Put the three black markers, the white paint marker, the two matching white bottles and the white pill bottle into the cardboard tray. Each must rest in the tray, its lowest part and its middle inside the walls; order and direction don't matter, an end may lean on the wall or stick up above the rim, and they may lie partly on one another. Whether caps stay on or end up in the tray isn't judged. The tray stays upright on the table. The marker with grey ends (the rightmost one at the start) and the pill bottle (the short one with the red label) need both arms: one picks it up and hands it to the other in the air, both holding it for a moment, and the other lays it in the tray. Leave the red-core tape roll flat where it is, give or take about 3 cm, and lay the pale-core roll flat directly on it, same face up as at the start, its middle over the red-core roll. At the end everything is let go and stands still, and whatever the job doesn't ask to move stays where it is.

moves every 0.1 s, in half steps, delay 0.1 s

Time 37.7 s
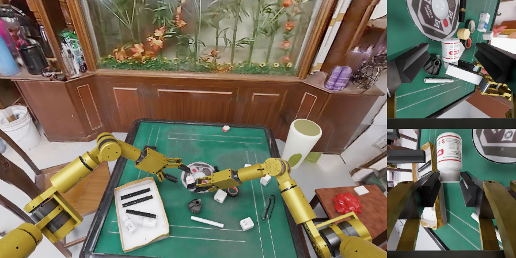C542 R505717391429567521570570514029e605676316 L497709401570570515569429513067e388663339

L540544503
L532532500
L522520499
L510508499502500500460
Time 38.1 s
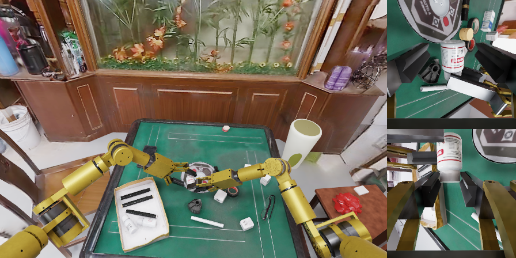C542 R505717391429567521570570514029e605676316 L504717402570570515569429513067e394664338

L504502500502500500460
L500502500500500500460
L500500500500500500464
L500500500500500500466
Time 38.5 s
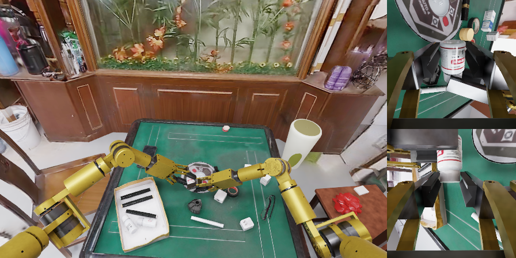C542 R505717391429567521570570514029e605676316 L505717402570570515569429513036e395665337

L500500500500500500466
L500500500500500500466
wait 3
R500500500500500500526
R500500500500500500526
R516492501500500500523
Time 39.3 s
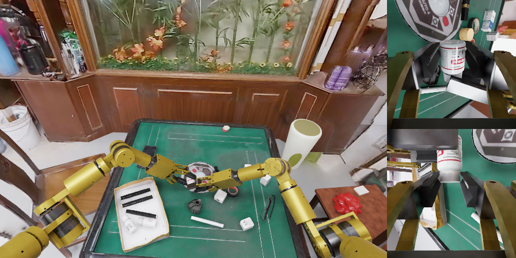C542 R505717391429567521570570514040e605676316 L505717402570570515569429513036e395664338

R532484500500500500506
R557484512502502494500 L483500493502508506490
R574486523505504488500 L467498486505516510490
R591492538508506475483 L445494480513532521490
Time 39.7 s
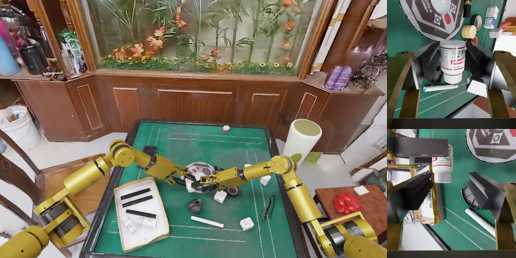C542 R512715392431569521572568514054e609675317 L503718401568572513571431509036e395663338

R605498547510506463483 L424496473518548533490
R602496551513506459489 L424492475521554539490
R598500554513506455500 L428490479523556541490
R594506554513506455500 L430494475523560541490
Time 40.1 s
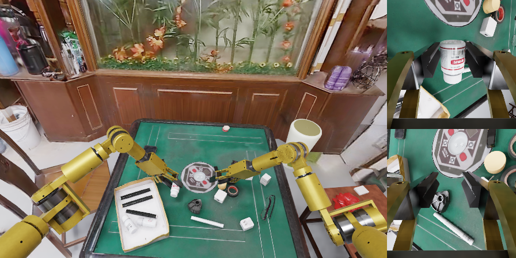C542 R534715401453583530588544515036e614666323 L486719394550586502583452471036e396653343

R590506556513508457500 L434496476525562540490
R586518554511506459500 L436500476525560540490
R584526554511504461500 L434506474523560543490
R559534542508504471500 L436526476523558541490
